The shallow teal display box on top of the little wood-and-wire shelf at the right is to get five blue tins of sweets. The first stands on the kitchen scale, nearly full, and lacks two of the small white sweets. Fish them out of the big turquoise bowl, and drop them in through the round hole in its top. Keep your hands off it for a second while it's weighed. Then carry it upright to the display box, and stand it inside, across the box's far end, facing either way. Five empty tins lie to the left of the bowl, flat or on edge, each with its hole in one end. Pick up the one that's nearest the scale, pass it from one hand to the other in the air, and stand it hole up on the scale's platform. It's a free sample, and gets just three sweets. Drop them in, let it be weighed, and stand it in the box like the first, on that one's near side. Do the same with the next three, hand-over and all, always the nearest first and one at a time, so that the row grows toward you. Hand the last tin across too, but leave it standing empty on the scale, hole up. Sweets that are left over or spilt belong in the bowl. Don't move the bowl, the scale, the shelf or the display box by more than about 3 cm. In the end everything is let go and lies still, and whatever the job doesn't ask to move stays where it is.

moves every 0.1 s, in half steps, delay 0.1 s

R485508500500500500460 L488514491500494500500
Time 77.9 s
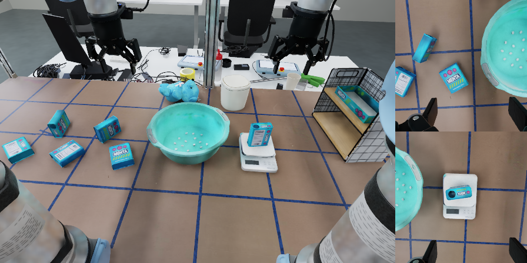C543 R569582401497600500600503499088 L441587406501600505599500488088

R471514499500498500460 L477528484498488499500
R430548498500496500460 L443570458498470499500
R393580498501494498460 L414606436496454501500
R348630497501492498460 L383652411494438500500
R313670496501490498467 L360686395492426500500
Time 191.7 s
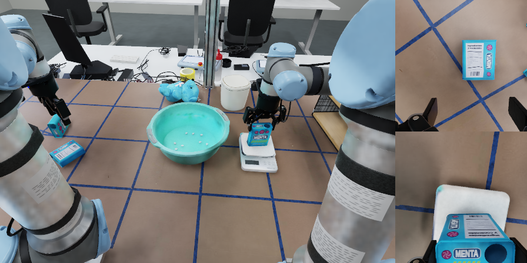C543 R562646410500600500600500508084 L383628398500600500420501560088

R501498498500500500460
R501498498500500500460
R501498498500500500460
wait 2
R501484498 L489514501
R501470498 L479528503
R514428502 L462570504
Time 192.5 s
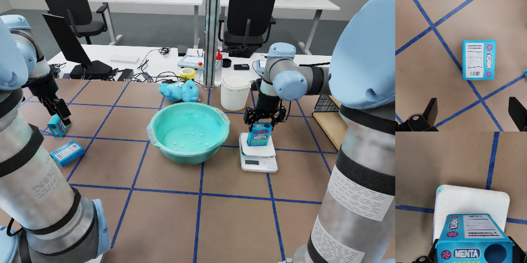C543 R562646409500600500600500508080 L382628398500600500420500560088

R529388508 L447606505
R570342517 L454638502
R607308524 L465660501
R650284534 L477648500
R684270540 L488628499
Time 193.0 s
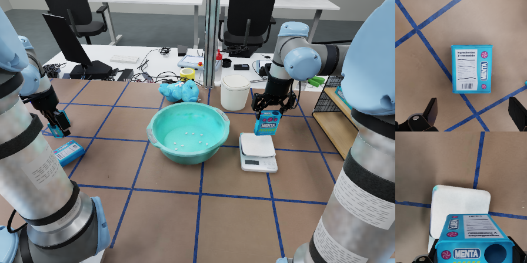C543 R569629411500600500600500508080 L377644399500600500420500560088

R706272544 L492592498
R720276546 L497560497
R726308545 L497534497
R730338546 L499518498
R730386545 L499510498
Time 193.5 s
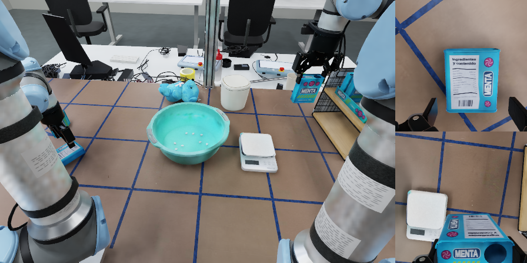C543 R599596419500600500600500508080 L376657399500600500420500560088

R732424547501502498490 L498506499
R732456547 L498504499
R733478549
R723490547
R712496544
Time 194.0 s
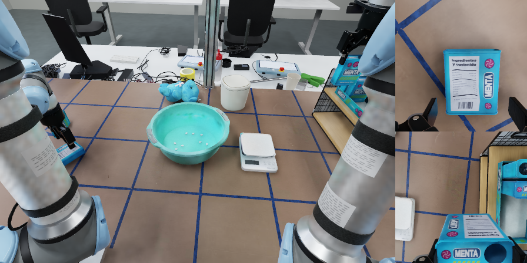C543 R637584427500600501600500507080 L375658399500600500420501560088

R677498535
R646500528
R601510518
R565518511
R538520506
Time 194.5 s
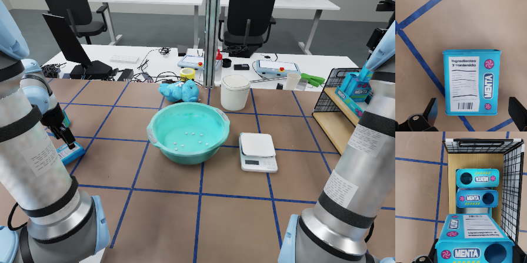C543 R660584432500600501600500507080 L375658399500600500420501560088

R522520504
R512514503
R506510502
R504506501
R502504501
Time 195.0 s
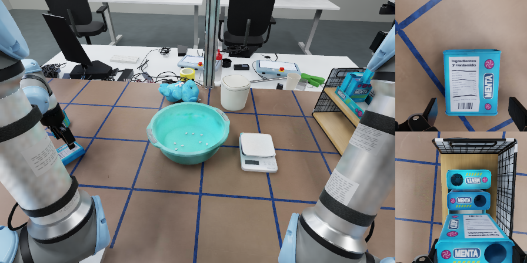C543 R662587432501600501600499507080 L375658399501600500420501560088

hold
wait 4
R501506498
R501514498
R501534498
R501550498
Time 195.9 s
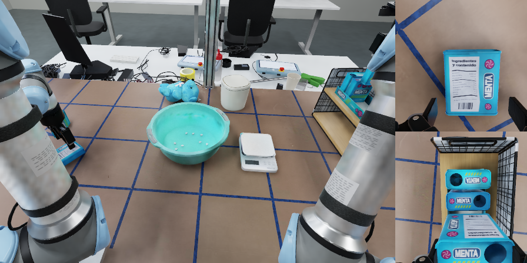C543 R662588432500600500600500507080 L375658399501600500420501560088

R499570498
R499586498
R498596499
R498600499
R498592499
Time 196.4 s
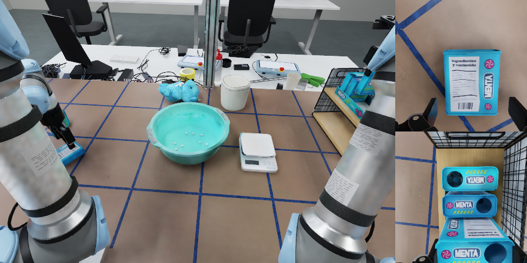C543 R662600432500600500600500507080 L375658399501600500420501560088

R498582499
R498564499
R498550499
R498534499
R498522499
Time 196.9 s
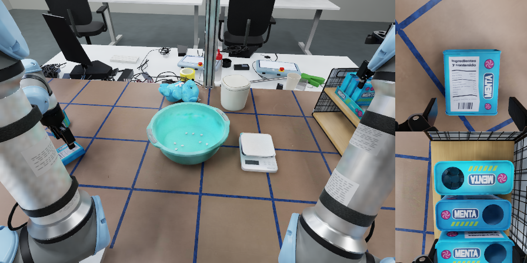C543 R662611432501600501600499507080 L375658399501600500420501560088

R498512499
R500506500
hold
hold
hold
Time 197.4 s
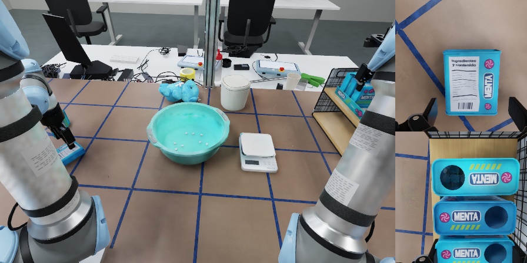C543 R662613432501600501600499507080 L375658399501600500420501560088

hold
R499500502502500501514 L500506500
R500498500502500501508 L498510499
R498496499502500501508 L499528498
R498494499500500500508 L501544498
R498476499500500500506 L501560496
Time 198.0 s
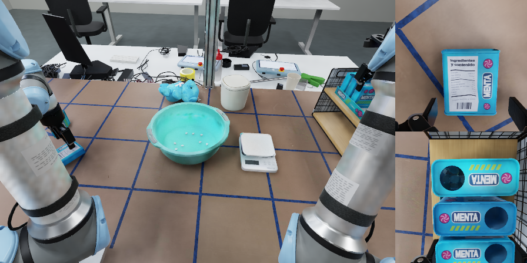C543 R662614432500600501600500507088 L375659399500600500420500560088

R500456500 L501572496
R500432500 L501570496
R500414500 L501564496
R500416500 L501550496
R500426500 L501536496
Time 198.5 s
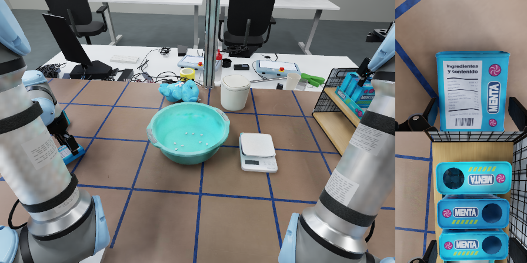C543 R662606432500600501600500507088 L375669399500600500420500560088

R500446500 L501522496500500500491
R500462500 L501514496500500500491
R500476500 L501506496500500500460
R500484500 L501500496500500500460
R500488500 L501500496498500499460
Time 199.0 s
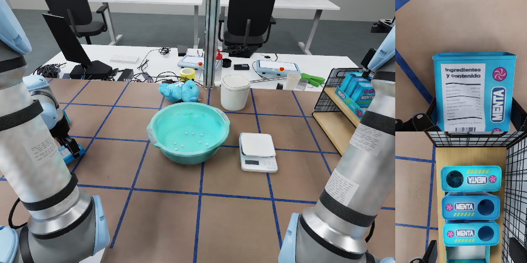C543 R662601432500600501600500507088 L375671399500600501420500560081

R501490498 L501500496498500499460
R501492498 L501500496498500499460
R501494498 L501500498498500499460
hold
hold
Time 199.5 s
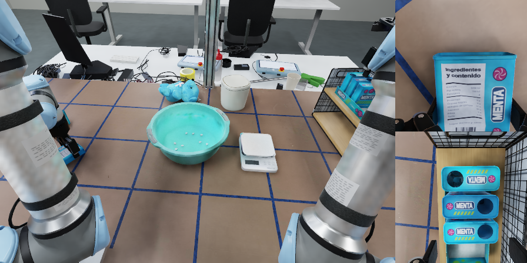C543 R662599432501600501600499507088 L375671399500600500420500560081

hold
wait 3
R484502498497504503500 L500486500
R470502494497510505500 L500472500
R430502483491524510500 L502430499
R391500475486536515500 L506390500502496499490
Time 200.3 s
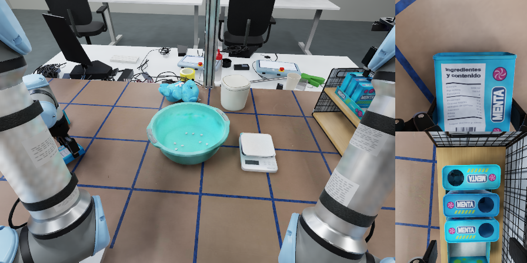C543 R661599431500600500600500505088 L375669399500600499420501560081

R346500463480550520500 L535344499500480494490
R313500457477560525500 L565310499499464487490
R290500450474568526500 L615290497495436478490
R276500447472572528500 L656280496492414469490
R268498445470574529500 L694300494485396463490
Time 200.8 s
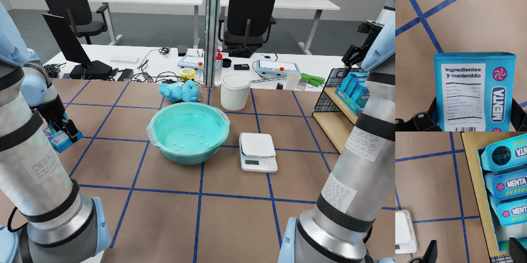C543 R635599425487599491596511475088 L384644399507600499411507544081

R266498444470574529500 L717320491480384459490
R265498444469574531500 L730364491472378457490
R265498444469576531500 L736400490466374458490
R265498444469576531500 L738438491458374456490
R265498444469576531500 L740462493452376456490
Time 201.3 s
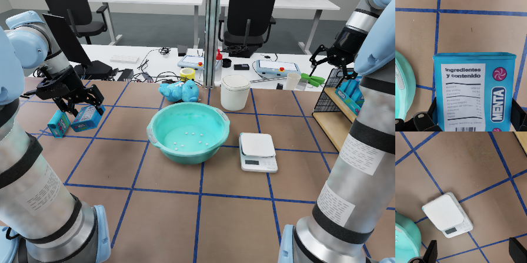C543 R600599417467593486577518438088 L417622398529596498406529482081

R265498444469576531500 L740478493445378457490
R265498444469576531500 L740488493439380457490
R266496444469574531500 L740494491433384457490
R266496444469574531500 L740496491427388456490
R266496444469574531500 L740498491426396460490
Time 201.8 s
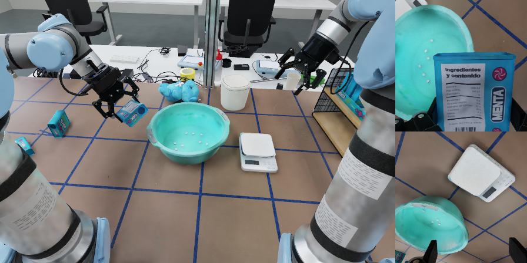C543 R565599409447584489543516411088 L453619398552585497445531423081

R266498444469574531500 L738498491423404461490
R266498444470570529500 L722498491434422468490
R268498445472566528500 L705498490443438472490
R282500446477552523500 L664498492460458481490
R298502451483540518500 L626500492474474487490
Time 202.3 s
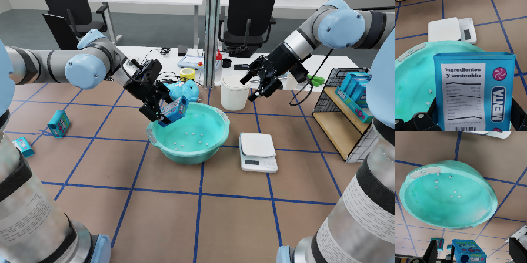C543 R530599402433574500506505400088 L487619397568573496488506401081

R338516457489526511500 L585500493486486492490
R370528466492516508500 L551500495493492496490
R414528475495508505500 L528500497
R446522484 L515500500
R469516492 L506500500
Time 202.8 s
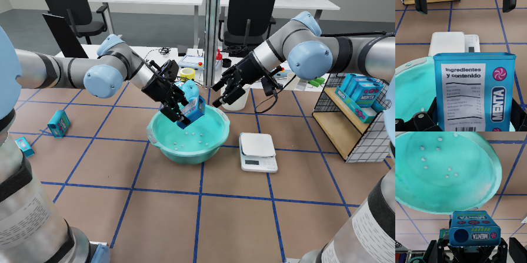C543 R510602396430571504495501400088 L497619396570571496494500400081

R485510496
R492506498
R496504499
hold
hold
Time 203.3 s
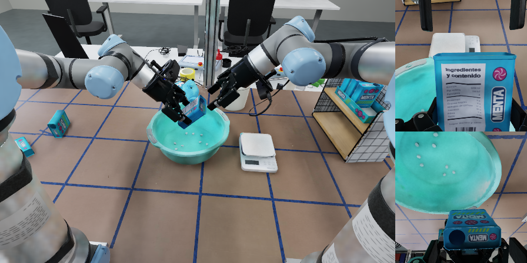C543 R508603396429571504495500400088 L497619396570571496494500400081

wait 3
R496500499502500501500
R490502497503498503500
R478512498
R468524498
R459534499
R454542500
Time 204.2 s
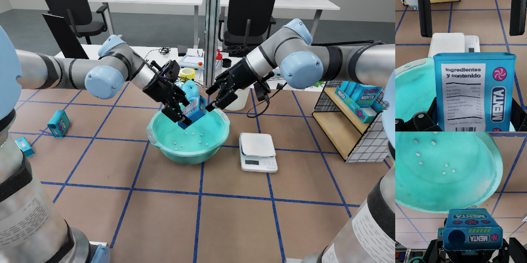C543 R505605396429570504496501400088 L497619396570571496494500400081

R458540501
R463536500
R473526501
R482518499
R490510499500500500491
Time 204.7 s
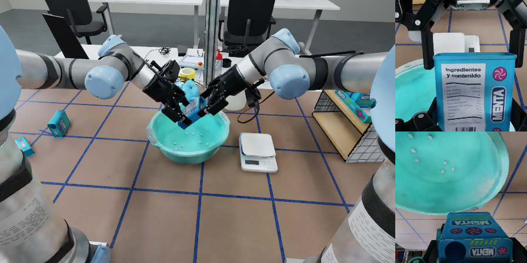C543 R500609396428570504496501400088 L497619396570571496494500400081

R494506498500500500491
R498502499500500500460
R500500500501500498460
R502498501501500498460
R502498501501500498460
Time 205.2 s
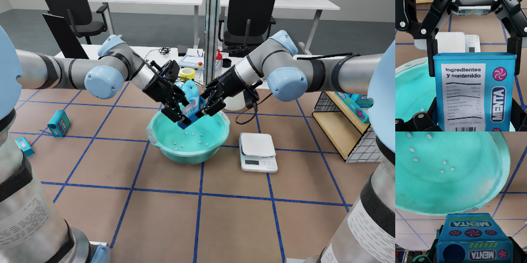C543 R499610396428570504496501400081 L497619396570571496494500400081

R502498501500500500460
hold
hold
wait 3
L502498501500500500514
L502498501500500500507
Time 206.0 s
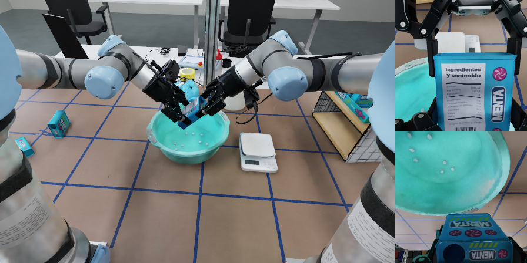C543 R499610396428570504496501400081 L497619396570571496494500400081

L500498500500500500507
L498496499500502500507
L485484500500502500507
L471474501
R520500503506486493490 L436462508501508504500
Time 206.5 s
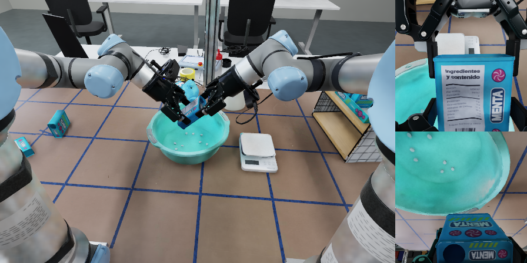C543 R499610396428570504496501400081 L497618396571571495494500400087

R535500507512472487490 L407454517502516509500
R574500516525442476490 L364460528504532518474
R606502522534416466490 L333468536505548526474
R639502529545390456490 L304480545508562533474
R664502531551370447490 L286490551511572538490
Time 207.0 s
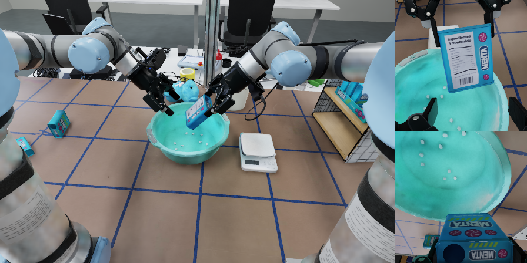C543 R509611398437578495522511403081 L479612400563576487479501402078

R680500533554358444490 L275496554514578541483
R689500536555352440490 L269500559518582542500
R693510539555352440490 L265502560520584541500
R693520543555352440490 L264502562525586540500
R685558543550366445490 L264502564528586536500
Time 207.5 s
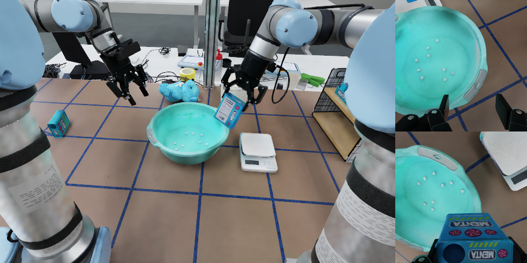C543 R533612403469594486580518443081 L449611408540588475445502416061

R677592543546380450490 L263502565531586533500
R648632535535410462490 L263502565534586530500
R621660528526434472490 L263502567536584528500
R582660518515458481490 L265512566539584525500
R553652510507476489490 L269522567540582521500
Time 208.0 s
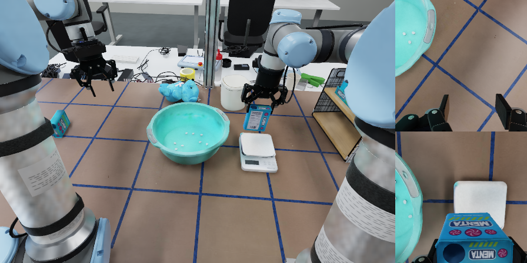C543 R559629409498600499600502502081 L411611419512597481412502453061

R530620504503488495490 L290554558537576516500
R516588502501494496490 L311580551534568513500
R508558500 L353594538527552509500
R504538499 L391600527519538507500
R502522499 L430582515511524505500
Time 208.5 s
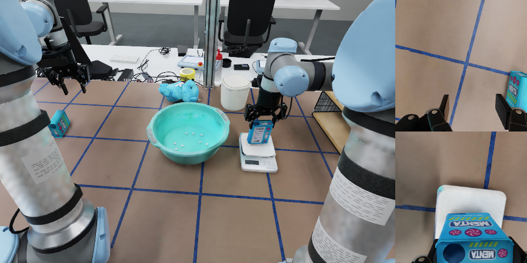C543 R562644410500600501600499507081 L383620428501600497401501487061

R500514500 L459560508505514503500
R500508500 L477538502502508501500
R500506500 L488524499
L492516498
L494510498
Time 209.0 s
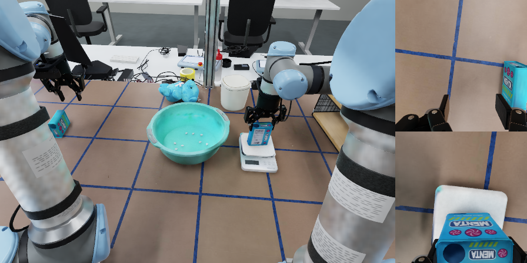C543 R563645410501600501600499507081 L379627429500600500400500493061

L497508497
L497506497
L499504498
hold
hold
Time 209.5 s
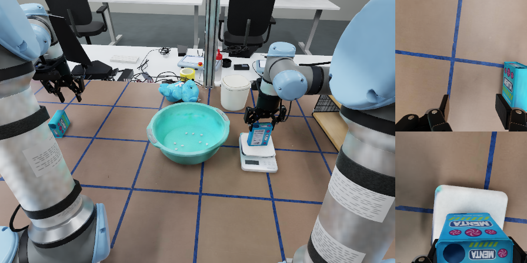C543 R563646410501600501600499507081 L378628429501600500400501493061

hold
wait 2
R500498500499500502514
R500498500499500502508
R500496500499500502508
R500494500500500500508
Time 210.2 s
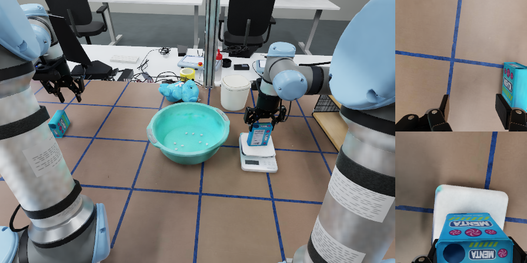C543 R562646409500600500600500507083 L378628429500600500400500493061

R499476502502500501505
R499458502
R497438503
R493422502
R466422510500502500460
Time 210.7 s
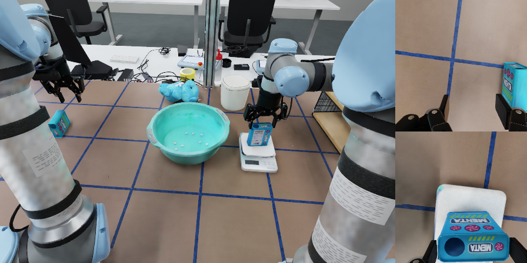C543 R562641409500600501600500507088 L378628428501600499400500493061

R440424517500504500460
R390444531500508500460
R352460542500510500490
R317478551500512500460
R295490555500514500467
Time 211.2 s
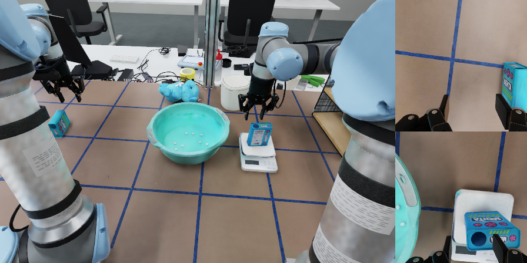C543 R548632414500600501600500504048 L378628429500600500400500493061

R282498558500514500473
R276504558500516500474
R274528558500516500490
R274554558498516499500
R291600554498514499500
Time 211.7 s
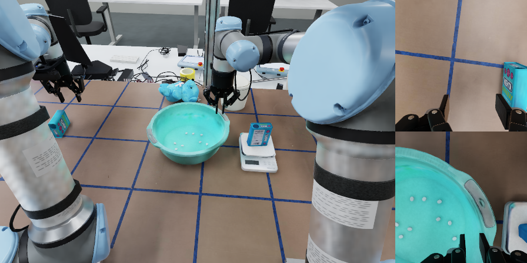C543 R519632422500600500600500497021 L378628429501600500400500493061

R309638549498512499500
R352658537500510500500
R387664528500506500500
R427638518
R456610511
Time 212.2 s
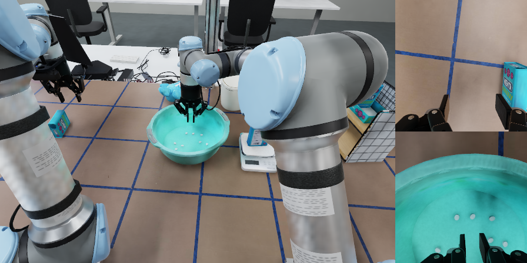C543 R492654429500600500600500491021 L378628429501600500400500493061

R476572506
R487544503
R493524502
R496512501
R498506499
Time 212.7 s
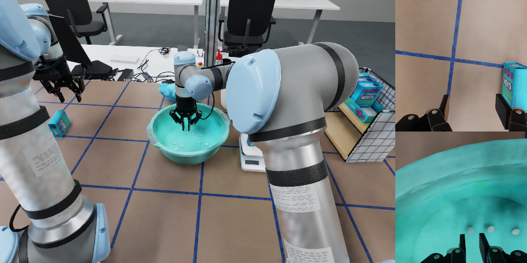C543 R489662430500600500600500491021 L378628429501600500400500493061

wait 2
R502496499
R502496501
R502496501
R502496501
R502496501
R499494502
R499496502
hold
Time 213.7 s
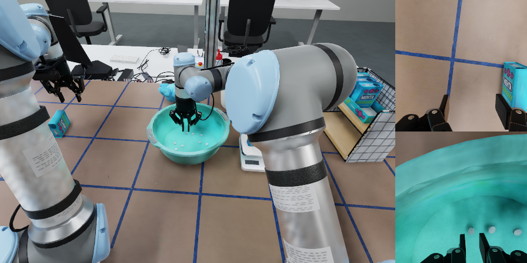C543 R489663429500600499600500491021 L378628429501600500400500493061

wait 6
R502506501
R501510502
R501520502
R501532502
R502540501
R502544499
R501536498
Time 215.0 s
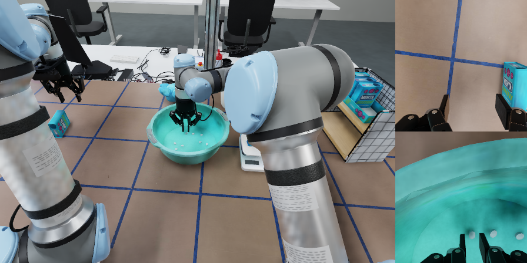C543 R489665430500600500600500491021 L378628429501600500400500493061

R501530498
R501518498500500500479
R501510496500500500479
R501506496500500500479
R501504496498500499480
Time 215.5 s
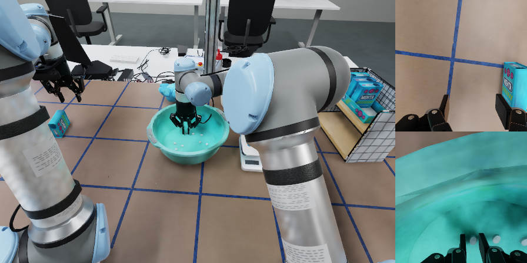C543 R489668430500600500600500491014 L378628429501600500400500493061

R501502498498500499493
R501502496498500499493
R501502498498500499493
hold
hold
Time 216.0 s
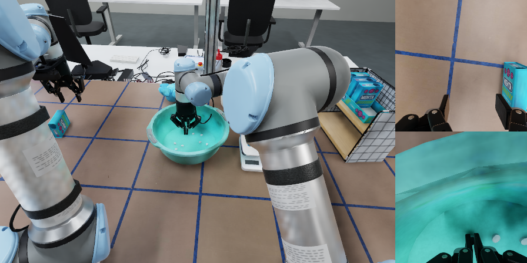C543 R489668430500600500600500491008 L378628429501600500400500493061

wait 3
R501488498
R501474498
R514432495
R527390491
R567346483502496501493
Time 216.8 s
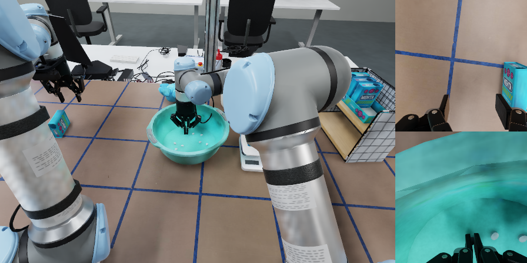C543 R489666430500600499600500491008 L378628429501600500400500493061

R603318469502492501493
R647324454502490501493
R681340442502486501493
R701380435502486501493
R715416431502484501493
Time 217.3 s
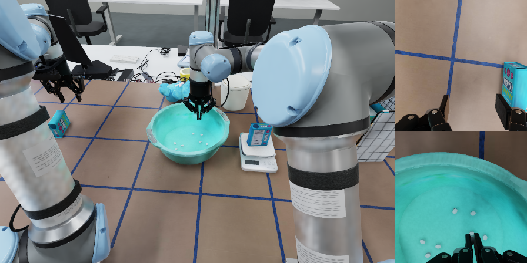C543 R509640424500600500600500495008 L378628429501600500400500493061

R720450428500484500493
R722472428500484500493
R708484433500484500493
R693492435502486501493
R655496448502488501493
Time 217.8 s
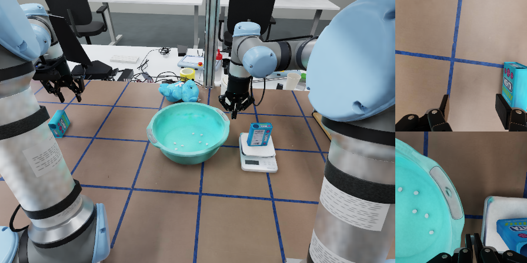C543 R542634414500600499600500504008 L378628429501600500400500493061

R621498458502492501493
R580508472502494501493
R550518482
R527518491
R514516495
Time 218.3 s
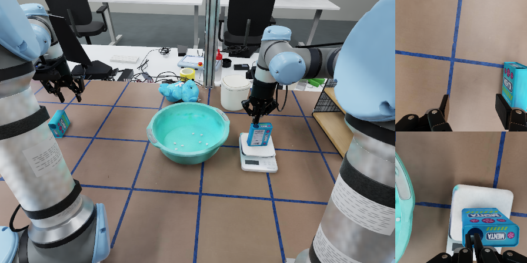C543 R556635409500600500600500507008 L378628429501600500400500493061

R507508498
R502504499
hold
hold
hold
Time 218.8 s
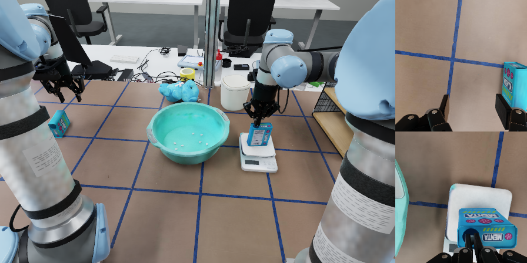C543 R557637409500600500600500508008 L378628429501600500400500493061

hold
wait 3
R500498500500500500514
R500498500500500500514
R500492500500500500514
R500484500498500499514
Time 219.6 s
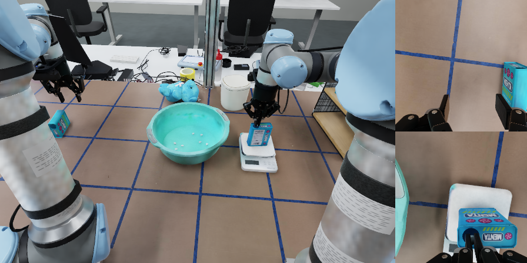C543 R557636409500600500600500508019 L378628429501600500400500493061

R486480505498502499500
R473480509500504500500
R432484523500512500500
R398492535501518498500
R355498548500524500500
